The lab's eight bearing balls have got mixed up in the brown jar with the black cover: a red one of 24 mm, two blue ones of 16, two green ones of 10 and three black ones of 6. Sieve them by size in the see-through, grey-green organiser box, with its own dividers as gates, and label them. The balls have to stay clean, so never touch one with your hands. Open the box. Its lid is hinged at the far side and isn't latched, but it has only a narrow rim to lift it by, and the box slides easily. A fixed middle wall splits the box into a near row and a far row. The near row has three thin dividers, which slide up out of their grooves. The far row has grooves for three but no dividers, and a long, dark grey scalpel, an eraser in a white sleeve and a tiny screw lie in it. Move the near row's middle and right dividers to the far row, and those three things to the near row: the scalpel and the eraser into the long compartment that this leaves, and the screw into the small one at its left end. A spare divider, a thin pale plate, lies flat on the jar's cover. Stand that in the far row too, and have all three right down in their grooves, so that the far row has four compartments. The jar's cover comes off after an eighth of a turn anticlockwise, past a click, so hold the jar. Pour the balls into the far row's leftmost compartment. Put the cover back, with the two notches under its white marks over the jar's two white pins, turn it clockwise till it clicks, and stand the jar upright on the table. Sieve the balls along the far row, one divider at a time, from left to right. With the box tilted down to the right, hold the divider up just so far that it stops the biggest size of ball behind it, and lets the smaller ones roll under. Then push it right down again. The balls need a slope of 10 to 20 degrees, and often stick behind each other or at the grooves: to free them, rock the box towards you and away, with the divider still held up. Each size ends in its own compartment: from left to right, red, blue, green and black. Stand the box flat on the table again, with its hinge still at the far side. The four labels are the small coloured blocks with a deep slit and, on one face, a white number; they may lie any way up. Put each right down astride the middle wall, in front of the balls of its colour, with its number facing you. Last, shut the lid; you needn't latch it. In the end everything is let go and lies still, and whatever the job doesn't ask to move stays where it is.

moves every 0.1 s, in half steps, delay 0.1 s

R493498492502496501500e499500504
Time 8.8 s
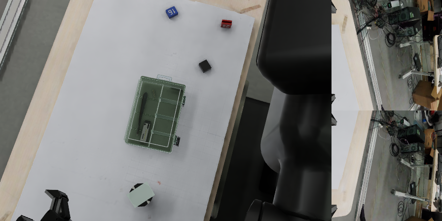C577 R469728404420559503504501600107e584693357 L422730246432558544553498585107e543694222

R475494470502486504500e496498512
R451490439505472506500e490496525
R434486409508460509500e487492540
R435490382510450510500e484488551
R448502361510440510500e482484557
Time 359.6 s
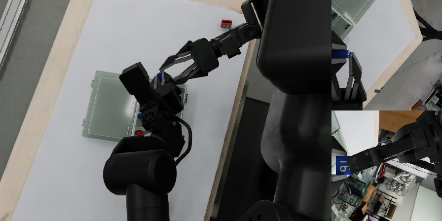C577 R499727325412514455453464580030e616677367 L498722323499568573587464534014e502674200

L501500498501500498495
L501500498500500500504
L503502500
L503502500
L501502498
L501500498
R499500502500500500519
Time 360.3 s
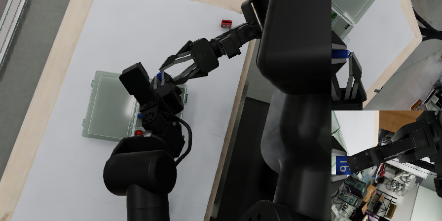C577 R499727325412514455453464580030e616677367 L498722323499568573587464534014e502674200

R499500502500500500519
R500500500500500500513
hold
hold
hold
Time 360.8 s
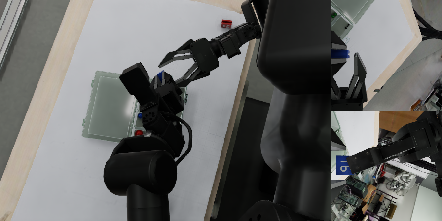C577 R499727325412514455453464580047e617676368 L498722323499568574587464534014e502674200

hold
R520494520
R542490540
R551490549
R541494555500500497500 L499508489495508504500
R530496563499504494500 L497516478490514507500
R527500566500504493500 L492518474490514510500
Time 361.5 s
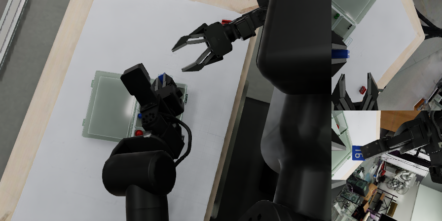C577 R508725337411514456454465581047e621670374 L499723321501570572588465532014e501673200

R533512558499510484500 L491534475486520512500
R540526553497518475500 L493548477481526515500
R529516528497512485500 L493530490488516509500
R527518524497512485500 L496530489488516509500
R532528537495520476500 L493548482482524514500
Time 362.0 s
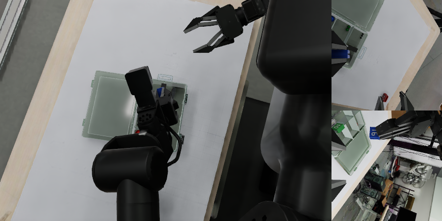C577 R515729349410526465459473587047e627661377 L497732315506578562595478520014e497670202

R541532539496522472500 L493554480481528515500
R539530538495522474500 L493554480479528517500
R539530538495522474500 L493560477479528517500
R539532538496522472500 L494562478481528515500
R536528535495520474500 L495566474479526514500
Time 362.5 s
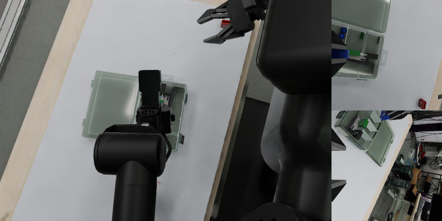C577 R525738360414548483473486595047e633653377 L495746309507589545600493498014e491669209

R534526534495520476500 L495568476482526514500
R523516523497514485500 L495548484487518510500
R525518524495514484500 L499520492495506504500
R532528537495520476500
R537530541495522474500
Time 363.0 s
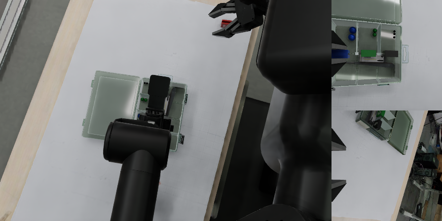C577 R533746369424565494487494599047e635649376 L495758304505594534599500484014e488669215

R534528538495522474500
R519514522498512486500
R514510518499510489500
R522518524498514483500
R518516526498512486500
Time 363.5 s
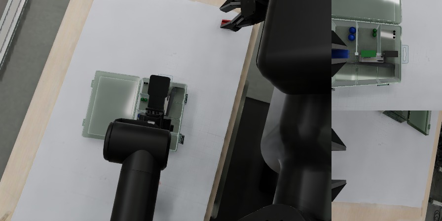C577 R541752376438578502502499600047e636647376 L495758304505594534599500484014e488669215

R506506515498508493500
R506506512499506494500
R507508513499506492500
R507508513499508492500
R501504511501506496500
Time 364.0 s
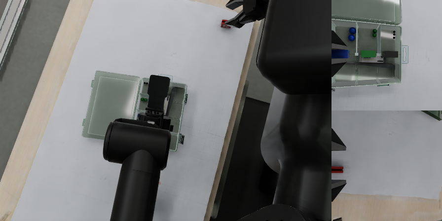C577 R545756380446584505510500600047e636648376 L494758304505594534599500484014e488669215

R503504510500504497500
R504506511499506494500e495500509
R506508512499506494500
R501504508498502496500
R501502506
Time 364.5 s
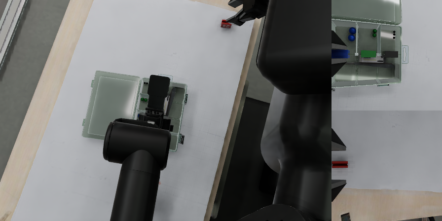C577 R547757383450587507515500599047e635649376 L494758304505594534599500484014e488669215

R496498502
hold
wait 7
L500504503
L501510506
L504510505
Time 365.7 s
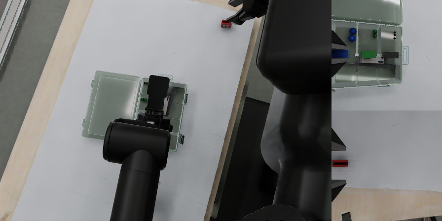C577 R547757383451587507515500599047e635649377 L494758305505594534599501484014e488669215

L506510502
L506510502
L506510502
L507510500
L507514498
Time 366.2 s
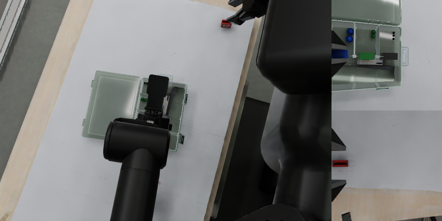C577 R547757383451587507515501599047e635649377 L494760306505594535599501484014e488669216

L506514495
L507512490
L509512489
L509512489
L509512489
L509512489
L509512489
L509512489
L509512489
L509512489
L509512489
L509512489
L509512489
L509502489
L509492489
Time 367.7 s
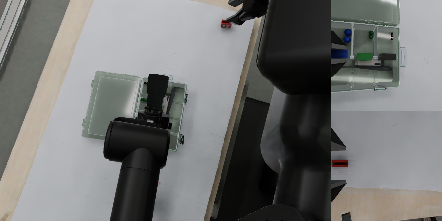C577 R547757383451587507515501599047e635649377 L494760306505593536599501484014e488669216

L506494492
L500494503
L499498502
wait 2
L499500502
L499504502
L502506501
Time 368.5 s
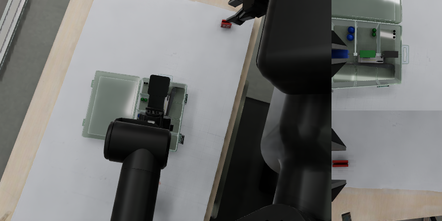C577 R547757383451587507515501599047e635649377 L494759305505594534599500484014e488669216

L504506501
L506508502
L504508501
L506506499
L504504501
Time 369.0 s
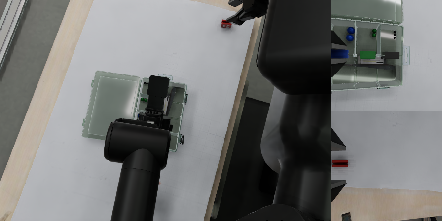C577 R547757383451587507515501599047e635649377 L494761305505594534599501484014e488669216

L504502501
L504502501
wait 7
L500508500
L500516500
L501514498
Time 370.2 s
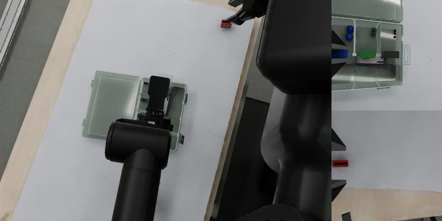C577 R547757383451587507515501599047e635649377 L494762305505594534599501484014e489670216

L501512498
L500512500
L501514498
L501512498
L501512498
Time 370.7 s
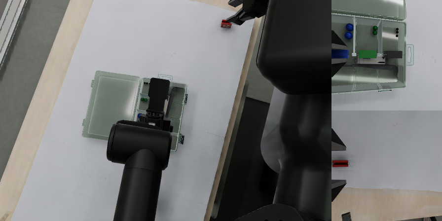C577 R547757383451587507515501599047e635649377 L494765305505594534599501484014e489671217

L500506500
L501506496
L502504494
L502504494
L502504494
L502504494
L502504494
L502504494
L502504494
L502504494
L502504494
L502504494
L502504494
R500500500500500500487 L502504494497500500514
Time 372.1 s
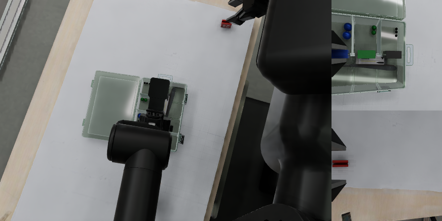C577 R547757383451587507515501599047e635649377 L494766306505594535599501484014e489671217

R500500500500500500487 L502504494497500500511
R500500500500500500491 L500502497498500499507
hold
hold
hold
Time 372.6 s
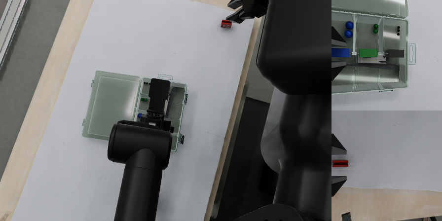C577 R547757383451587507515501599035e635649377 L495766305505594534599500484024e489671218

hold
R500520497
R496538495500496500500
R499536494
R498528499
R500526500
R500524500
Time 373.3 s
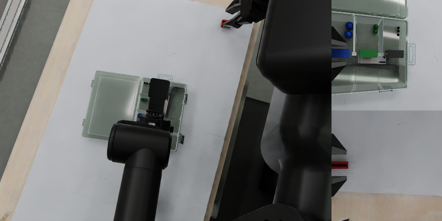C577 R546764382451587506513500599035e633653377 L495766305505594534599500484024e489671218

R500518500
R500512500
R500512500
R501516498
R501516498
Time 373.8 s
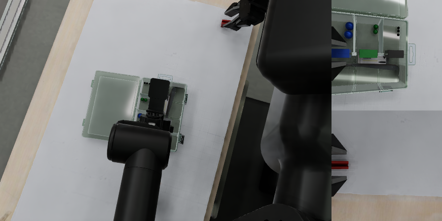C577 R546768382451587506513500599035e631656376 L495766305505594534599500484024e489671218

R501512498
R500506500
hold
hold
hold
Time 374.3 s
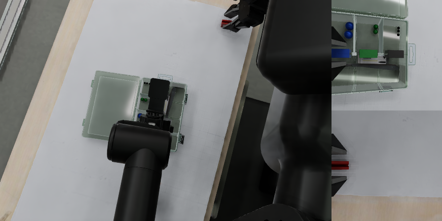C577 R546770382451587506513501599035e631658375 L495766305505594534599500484024e489671218

R500500500500500500495
R500500500502500501495
R500500500502500501490
R503502500501500498490
R502502501501500498490
R500500500500500500490
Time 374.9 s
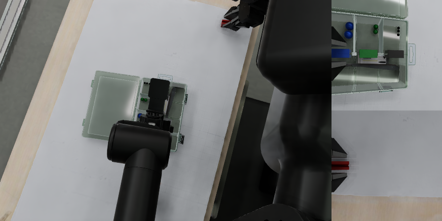C577 R546771382451587506513500599023e631658375 L495766305505594534599500484024e489671218

R499500502500500500490
R502500501500500500491
R502500501500500500493
R502500501500500500493
R502500501500500500495
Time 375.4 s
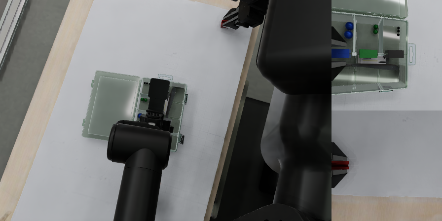C577 R546770382450587506513500599014e631658375 L495766305505594534599500484024e489671218

R502500501500500500505
hold
hold
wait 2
R497470498497500500500 L500486500500500500508
R493440492493500502500 L500472500500500500508
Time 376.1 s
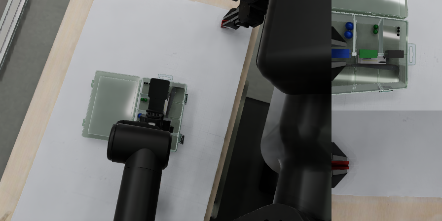C577 R546770382450587506513501599014e631657375 L495766305506594534599500484025e489671217

R489432491495500504500 L497468500502500501505
R480448474484500508500 L497456500506494492500
R467462457472500514500 L499442502511490483500
R461468455469502514500 L492452504514488478500
R459468455469502514500 L496468505518486473500
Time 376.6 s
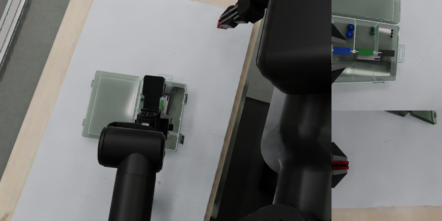C577 R541757375444583492513518597014e634651377 L495755306513591539599491488031e488668213

R454468455468502516500 L496480499516486472500
R456468456468502516500 L498484496515486471500
R459470455469502517500 L497482500515484471500
R457472454468502516500 L497482498516484472500
R458472453466502514500 L498482499516486472500
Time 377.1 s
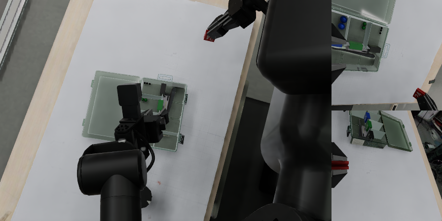C577 R530748362433568469509548587014e632655376 L495748307530578555594466496031e490666205

R457472454468502516500 L498484496515486471500
R458472453468504516500 L497482500515484471500
R458470453468502516500 L497484498515484471500
R457470451468502516500 L498484499515486471500
R457470451469502514500 L497484498515486471500
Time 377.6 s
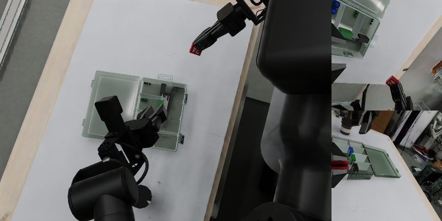C577 R520740350425546453502573568014e629662373 L495742308541558570582442500031e494667201

R458470450468502516500 L498484499516484472500
R458470453468502516500 L500486497515484471500
R458472453466502514500 L500484497515486471500
R457470451466502514500 L497482500515486471500
R458470450468502516500 L500484500515486471500
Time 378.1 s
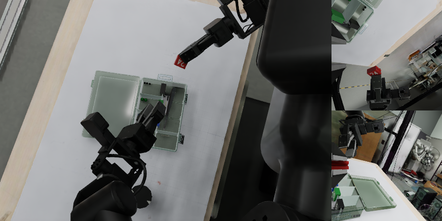C577 R510733338419519445492590543014e624671367 L495736309544535583563422499031e498669199

R461470452469500514500 L502486501515486474500
R473484469481500508500 L501494498508492483500
R475486476484500508500 L503494500507494485500
R477482475481500508500 L500488503509492485500
R478484473484500508500 L502494501508492486500
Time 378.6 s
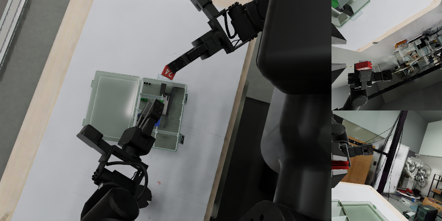C577 R502727329418499443483596523014e618678362 L494732310541517590547412495031e500671199

R481486478487500507500 L503496500507494488500
R488490486492500504500 L503498500503496492500
R495496494 L502494501507494488500
R498498496 L499486502510492480500
R498498496 L503490500509492482500
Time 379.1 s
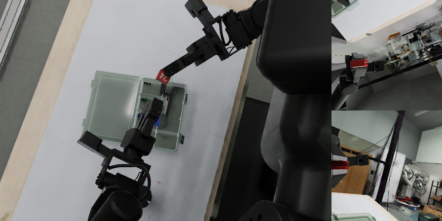C577 R500725326418492444479597516014e615680360 L494729310537506593536407491031e503673199

R498498496 L503490500509492482500
R498498496 L502490501510490480500
R498498496 L502490501510490480500
L503496500506494489500
L503502500
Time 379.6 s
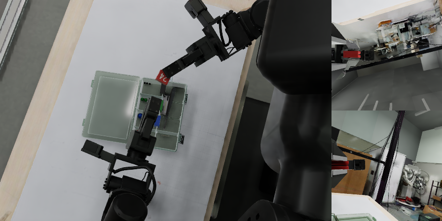C577 R500725326418492444479597516014e615680359 L494726310530492595521404485031e505675200

hold
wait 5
L508498519
L512496534
L513492535
L509494527
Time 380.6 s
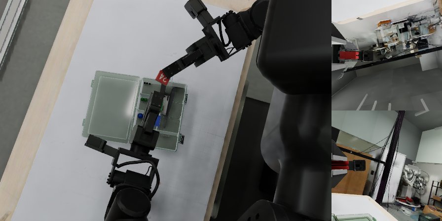C577 R500725326418491444479597516014e615680359 L495726315529492595521403485031e506677201

L507494520
L507496518
L505496516
L505498514
L505498514
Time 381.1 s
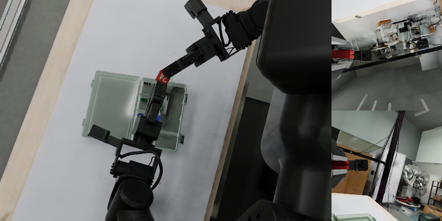C577 R500725326418492444479597516014e615680359 L497725320529491595521403485031e506679204

L505498514
L503498512
L502498507
hold
hold
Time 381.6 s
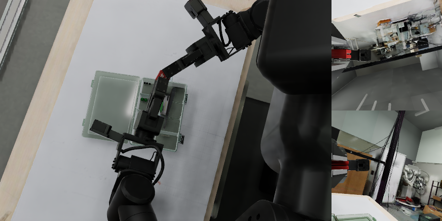C577 R500725326418492444479597516014e615680359 L498725322529491595521403485031e506679205

hold
L500500500501500498494
L500500500500500500494
L500502500500500500488
L501500498500500500488
L501500498500500500488
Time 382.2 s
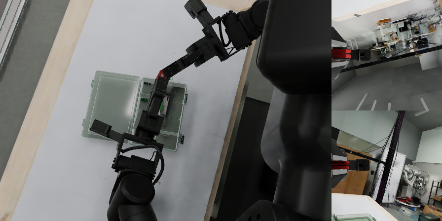C577 R500725326418492444479597516014e615680359 L498724322529491595521403484021e506679206

L501500498500500500490
L500500497500500500492
L500500497500500500492
L501500498500500500495
L500500500500500500504
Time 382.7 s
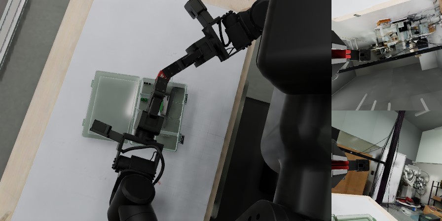C577 R500724326418491444479597515014e615680359 L498724322529491595521403485014e506679205

hold
hold
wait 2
R499502502500502500518
R499502502500502500518
R500500500500500500513
